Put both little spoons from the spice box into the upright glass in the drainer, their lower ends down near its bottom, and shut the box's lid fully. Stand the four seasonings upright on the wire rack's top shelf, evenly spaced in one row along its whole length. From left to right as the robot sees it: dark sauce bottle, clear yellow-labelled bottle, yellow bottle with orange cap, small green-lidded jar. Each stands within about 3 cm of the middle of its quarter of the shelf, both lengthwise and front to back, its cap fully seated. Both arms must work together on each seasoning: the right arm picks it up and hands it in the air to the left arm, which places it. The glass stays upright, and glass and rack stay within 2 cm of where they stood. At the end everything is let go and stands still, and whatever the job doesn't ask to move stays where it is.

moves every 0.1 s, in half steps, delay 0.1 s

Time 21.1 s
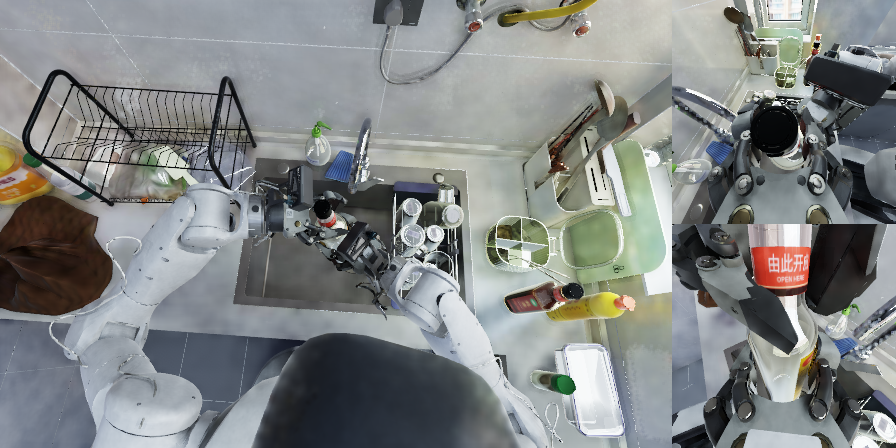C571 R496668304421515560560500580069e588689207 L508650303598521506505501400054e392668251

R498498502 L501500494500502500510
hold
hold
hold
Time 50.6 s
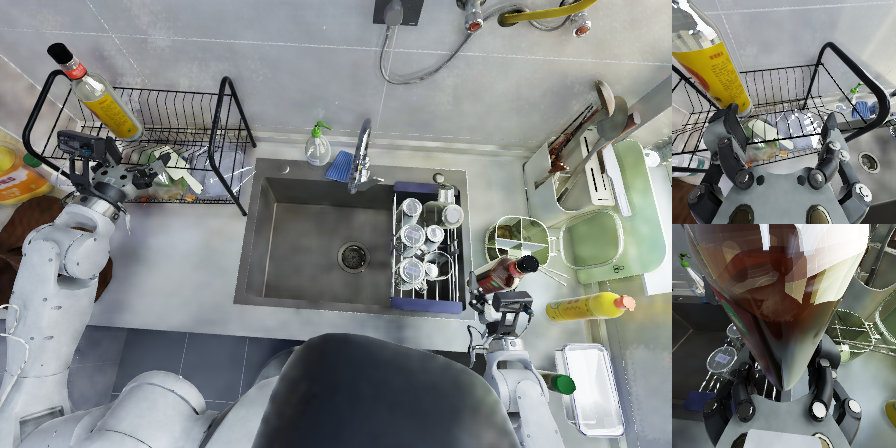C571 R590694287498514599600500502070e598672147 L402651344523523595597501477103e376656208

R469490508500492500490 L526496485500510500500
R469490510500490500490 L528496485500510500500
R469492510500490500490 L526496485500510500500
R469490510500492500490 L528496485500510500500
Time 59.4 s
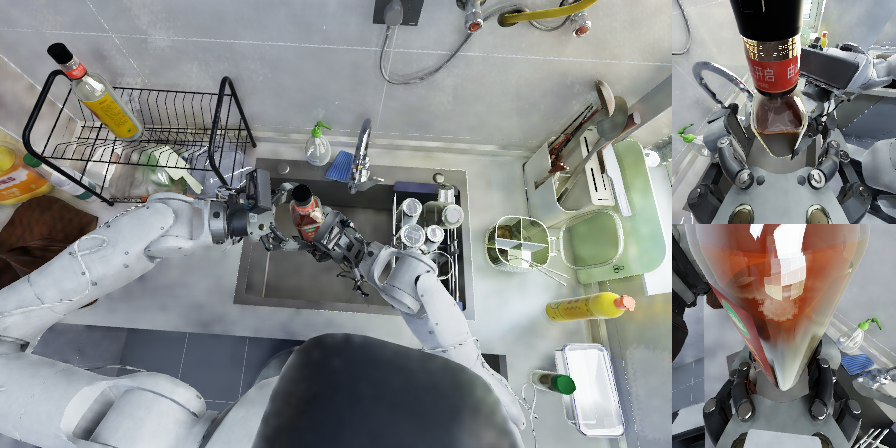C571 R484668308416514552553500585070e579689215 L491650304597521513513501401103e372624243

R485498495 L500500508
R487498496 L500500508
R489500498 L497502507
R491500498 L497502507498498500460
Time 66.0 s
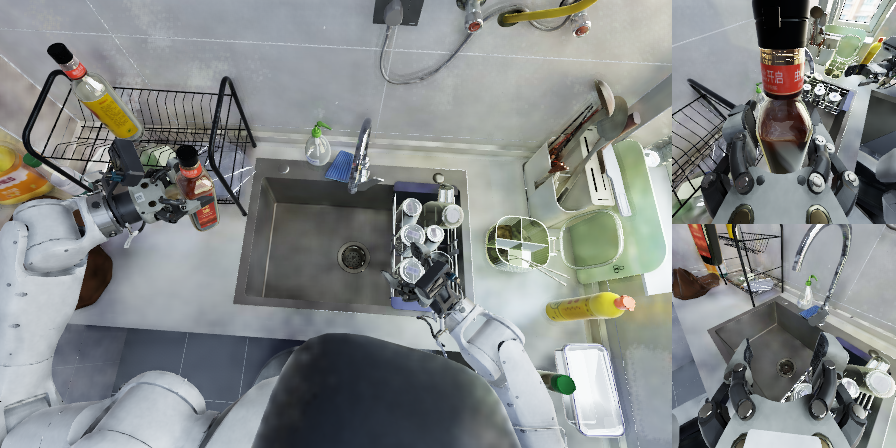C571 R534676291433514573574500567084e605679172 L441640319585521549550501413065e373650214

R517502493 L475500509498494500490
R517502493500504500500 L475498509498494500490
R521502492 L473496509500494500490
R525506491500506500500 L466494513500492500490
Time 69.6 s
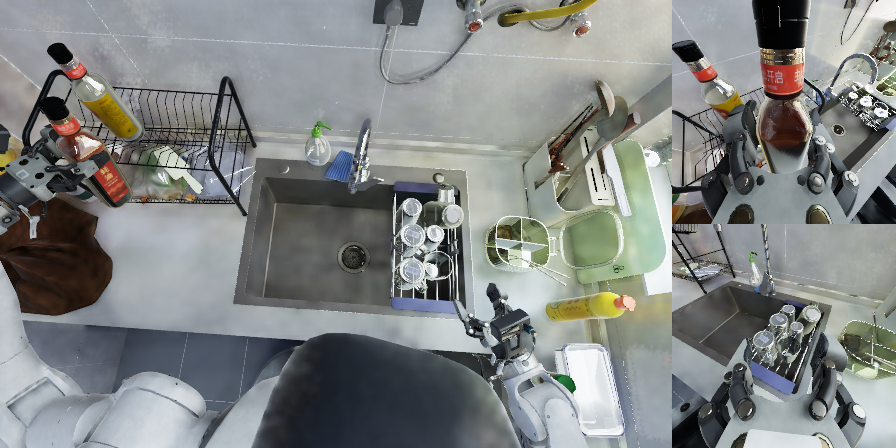C571 R578688275464516592593500537084e601661139 L395626331558521579580501441065e376657219

R516502489 L479492510500494500490e506508519
R517500491500504500500 L480494512500494500490e506510523
R520500488500504502500 L476492515500494500490
R526502487500506502500 L471494518498492500490
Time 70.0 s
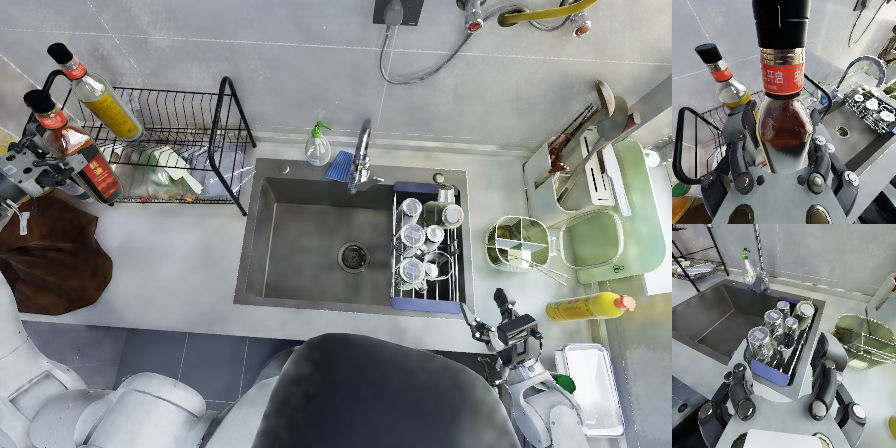C571 R582688272467517593594500533084e598660137 L390624333554521581583501444065e376657221

R526502487500508500500 L473494517498492500490
R526502487500508500500 L473494517500492500490
R526502485500506500500 L473492517500492500490e502502522
R526502485500506500500 L473492519500492498490e502502524
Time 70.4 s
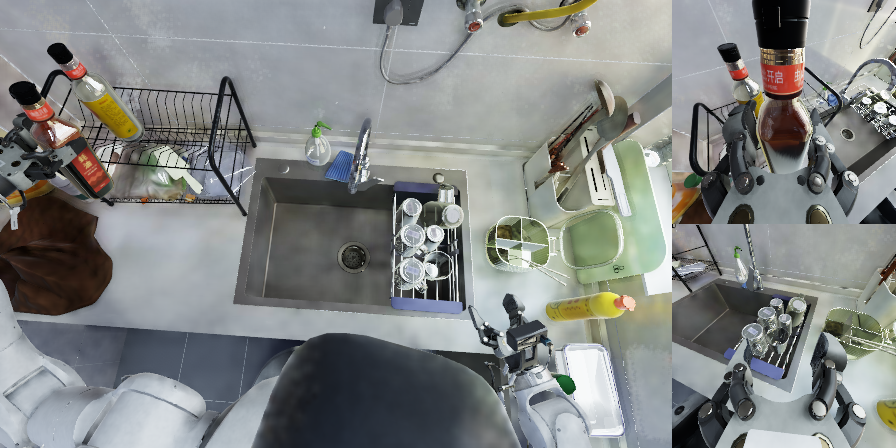C571 R587689270472517594596500529084e596660134 L385623336550522584586501449065e376656223

R528502487500508500500 L475490519500494498490
R517500491 L482494514
R517500491500504500500 L483496516500494502490
R522500490500504500500 L481496520500492502490
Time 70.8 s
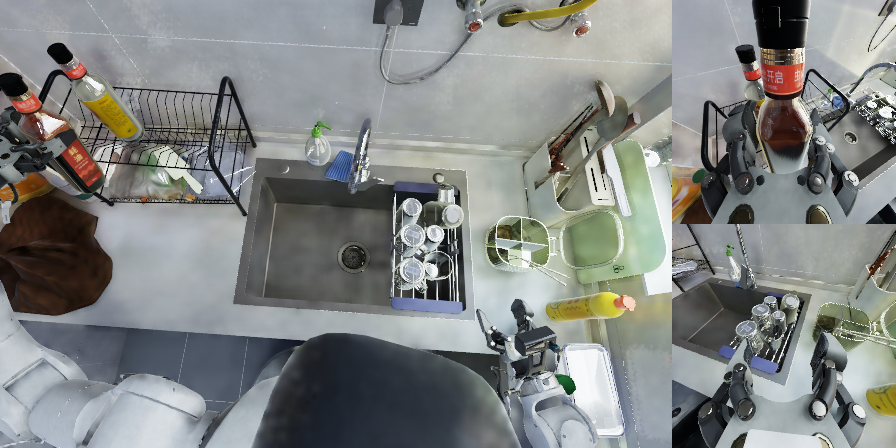C571 R591690268475518595597500525084e593659132 L380622339547522586588500452065e376656226

R528500487500506500500 L477496521500494500490
R528502487500508502500 L477496521500494500490e502496520
R528502487500508502500 L476498523500492500490e502498522
R526502487500506500500 L478496523500494500490
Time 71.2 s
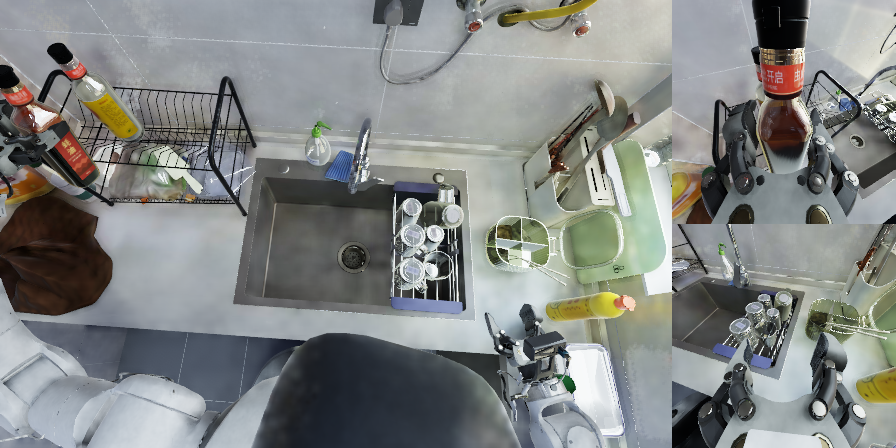C571 R597691265479518596598500521084e592659130 L376622342542522588590501457065e376655229

R526500489500506500500 L476494523500494500490
R528500489500506500500 L478494523500492500490
R519500490 L487496515
R519500492500504502500 L487500517500496500490
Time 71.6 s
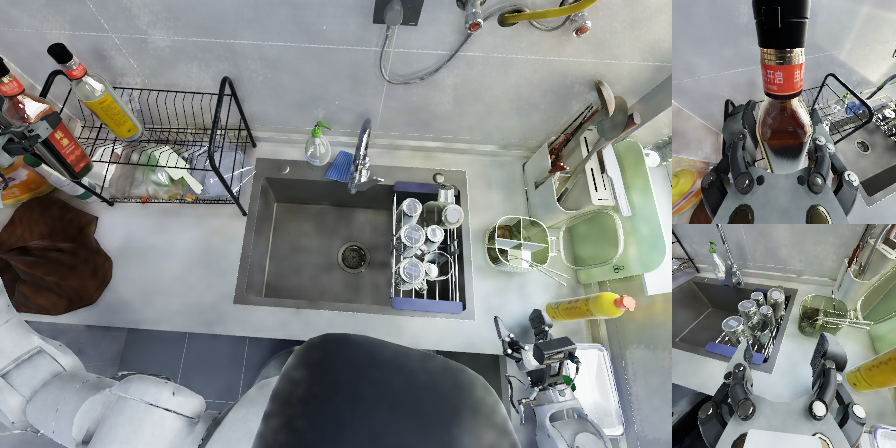C571 R602691263483519597598500517084e590658129 L372622346538522590592500461065e375653231

R523500492500506502500 L482500522500494500490
R528500489500506500500 L480500524500494500490
R528500489498506500500 L480500524500494502490
R529500491 L480500524500492502490
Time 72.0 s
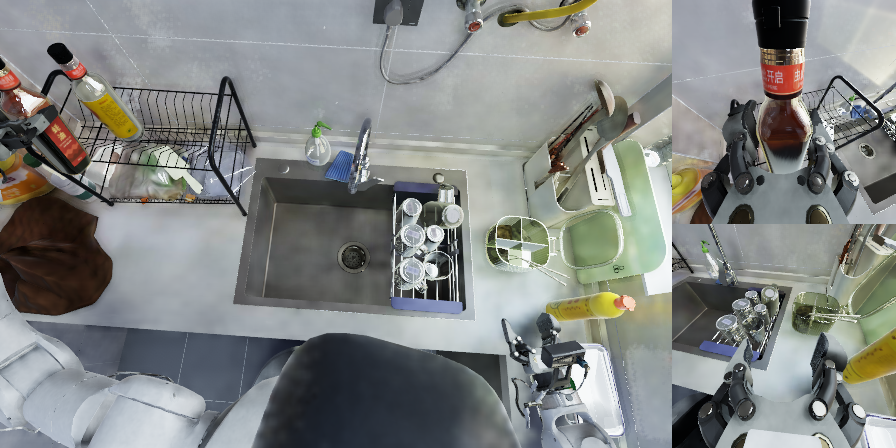C571 R606692261486519597599500514084e589658128 L368622350535521591593500464065e375652232

R526500489500506500500 L480502526500492500490
R528500489500506500500e487506496 L480500526500494500490
R528500489500506500500 L478500524500492500490
R521498494 L485498517
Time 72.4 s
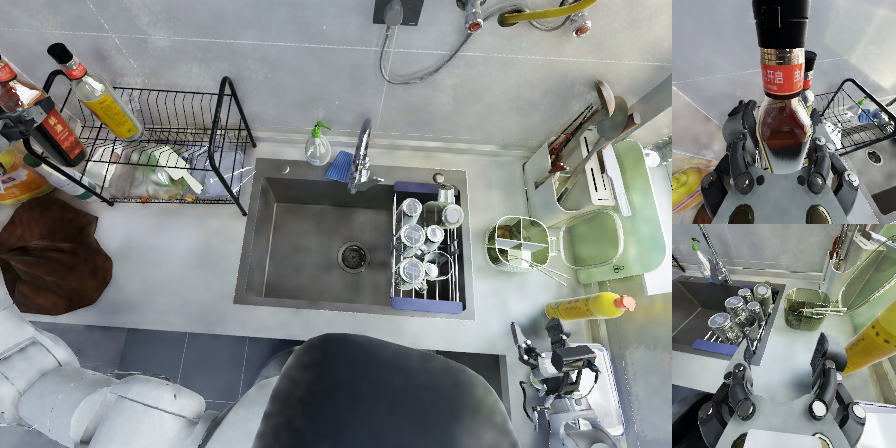C571 R612692259490521597599500510084e588658128 L364623355530521593595500469065e374650234

R519498494502504500500 L489502516500496502490
R524498496500504502500 L486506523498494502490
R529498492500504502500 L484508525498492500490
R529498492500504500500 L484508525500492500490
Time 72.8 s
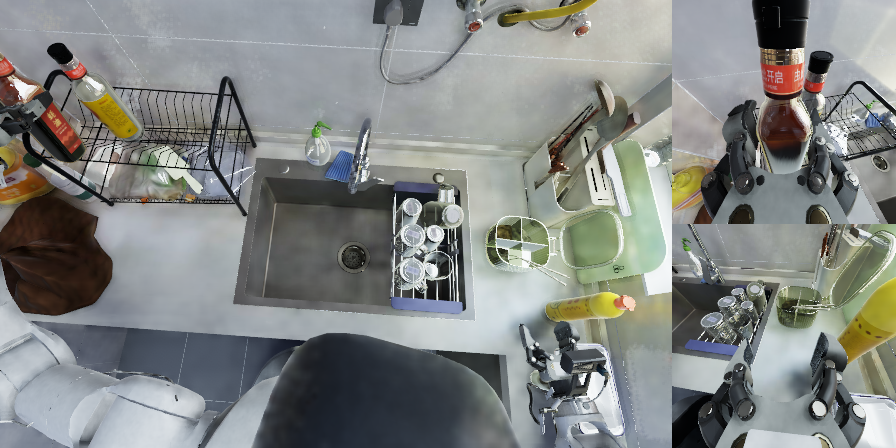C571 R617693258493521598600501507084e587659128 L361624359526522594596500473065e374648235

R529498494500506500500 L484506525500492502490
R528498495 L484508525500492502490
R529498494502504500500 L484506523500494502490
R529498494502506498500 L484506523500492500490
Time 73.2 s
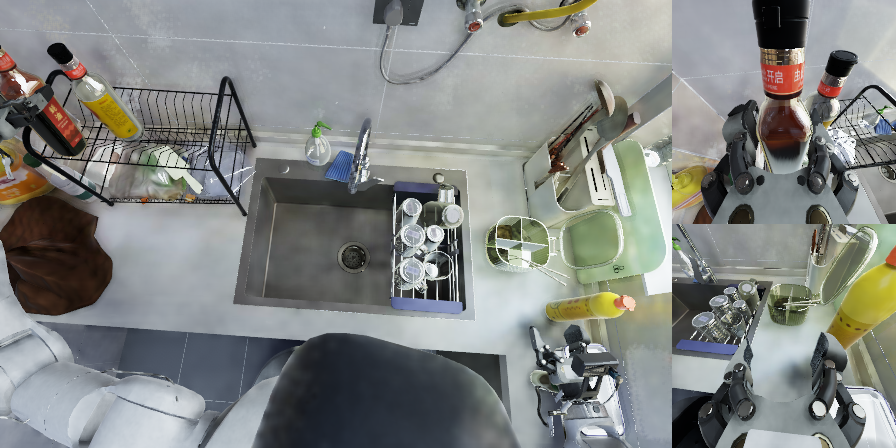C571 R622693256496521598600501504084e588659128 L359627363521521595598500478065e374646237

R528498495 L486510521500492500490
R530498496500504500500 L492514520500492502490
R532498498 L491518518498492502490
R530496498500504500500 L493524516496492503490
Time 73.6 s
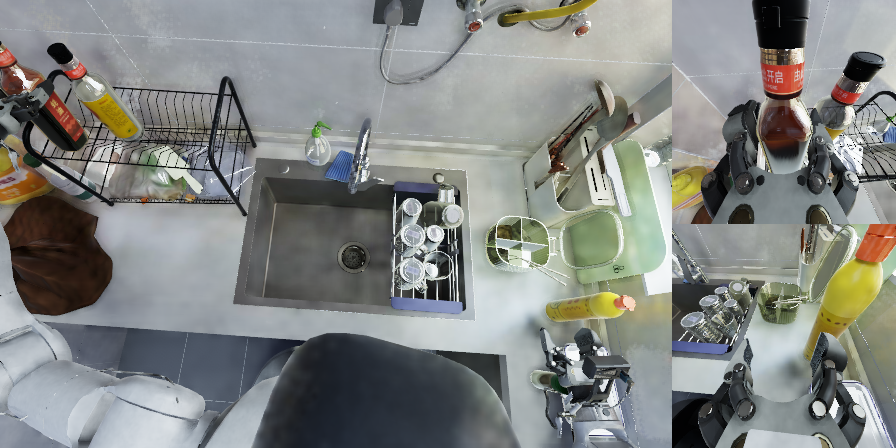C571 R628694255499521598600500501084e589659129 L356628367516520597599500484065e374645238

R530498498e501510506 L491528516496492503490
R528498499502504500500e501512508 L491532516496492503490
R528496499 L493538516494492501490
R524498499500504500500 L490542514492492501490
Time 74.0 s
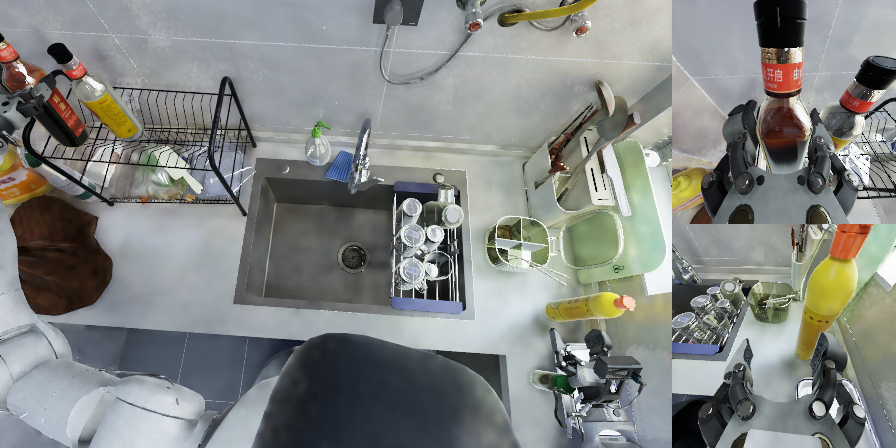C571 R634694255502522598600500498084e590660130 L355629371511517598599500489065e374645238

R518496501 L492542510492494501490
R517496503 L493544503490496502490
R517498505 L492548501490496502490
R516496507502502500500 L492552500490496502490
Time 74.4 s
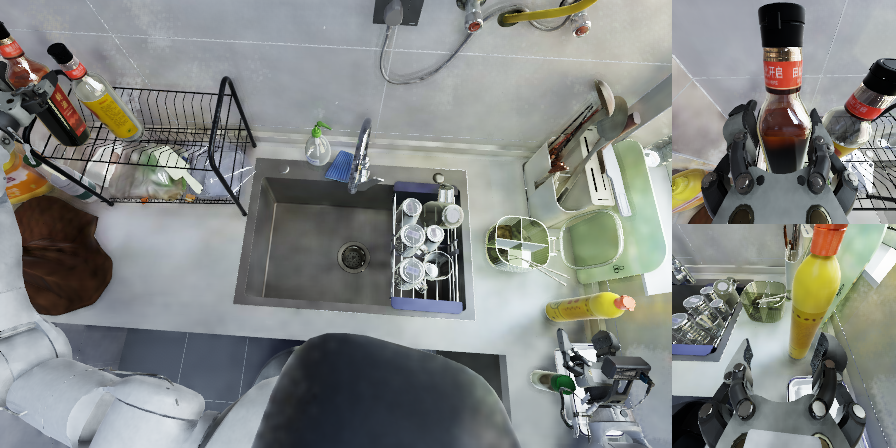C571 R638694254503522597600500496084e591660131 L355629372509516598600500491064e374644239

R513496506 L492554500490496502490
R511498506 L494558499488496502490
R511498504 L494560499488498500490
R507498505 L494562499486498501490
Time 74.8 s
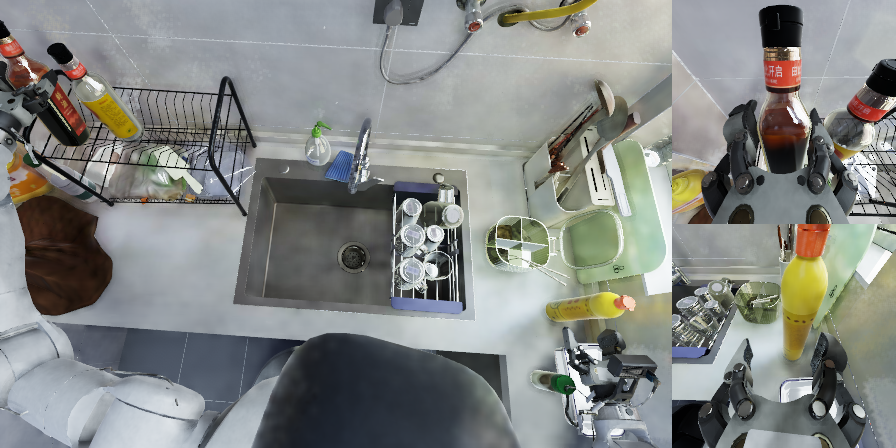C571 R642694255505522597600500495084e593661132 L355629373507514599600501492064e374645239

R507498505 L493564497486498501490
R507498505502500502500 L491566498486496501490
R507498505 L491566498486496501490
R507498505 L493568497486498501490
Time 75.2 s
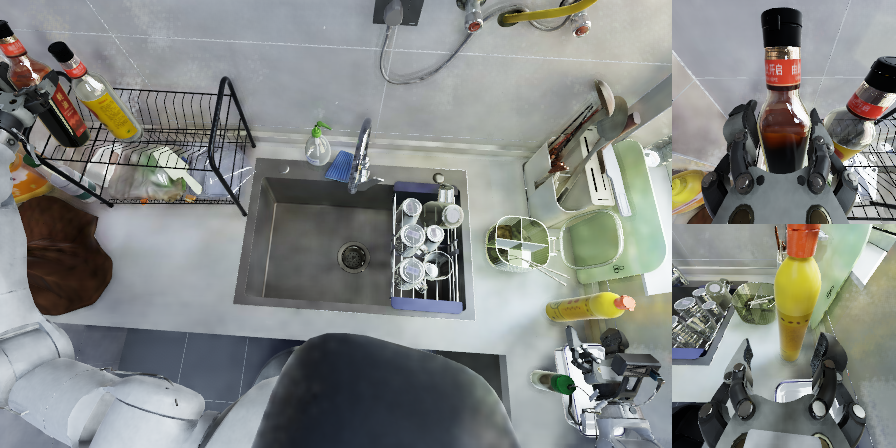C571 R644695256505522598600500495084e594661133 L355630373507514599600500493064e374646239

R507496505 L495566497486498501490
R500500500 L500500500500500500490
R500500500 L500500500500500500490
L500510500
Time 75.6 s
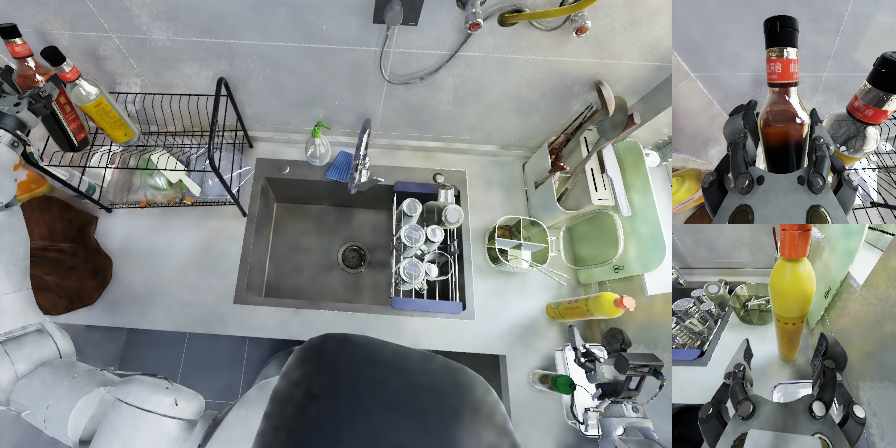C571 R645695256505521598600500495084e595661134 L355632373507515599600500493063e374646239

L500508500
R498498502 L500508500
R496498503 L500508500
R498498500 L500506500
L500506500
L498502500504500501490
L498498500512498500490
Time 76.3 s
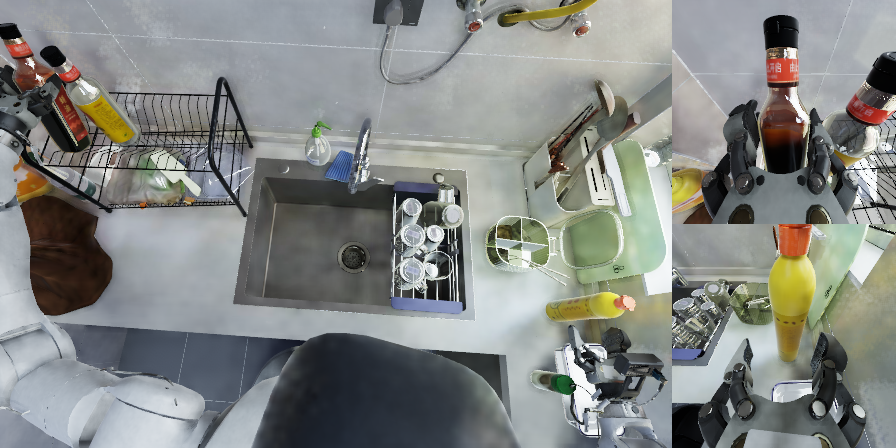C571 R645695256505521598600501495084e595661134 L355632373507514599600500493063e374647238

L500498500510498500490
L502498498512500500490
L502492498520500500490
L502490498524500499490
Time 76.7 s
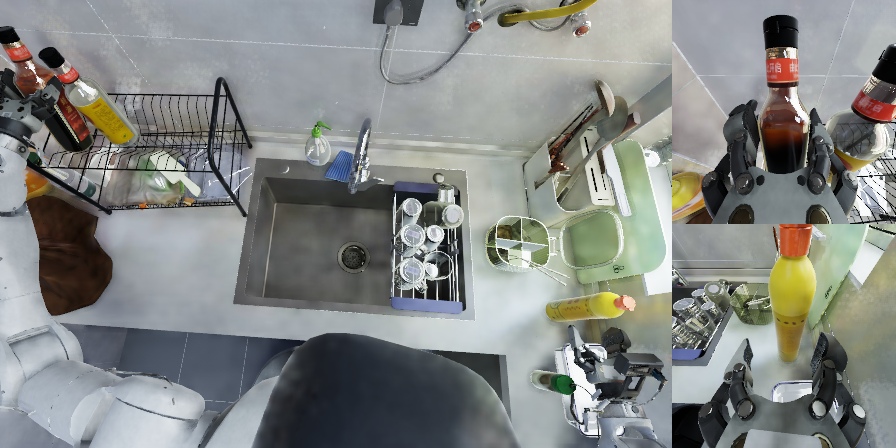C571 R645695256504521598600501495084e595661134 L354633373505506600600500495063e375650238

L504486497524500499490
L503484495526500499490
L501482494526500499490
L499488492522500500490
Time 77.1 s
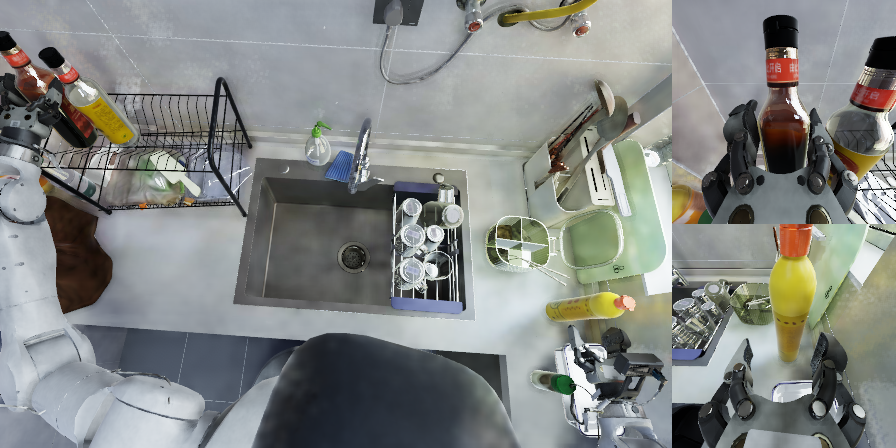C571 R645695256504521598600501495084e595661134 L354633372505490599600501495063e378656236

L496490491518500499490
L496490491518500499490
L497486493514500499490
L497488493512498498490
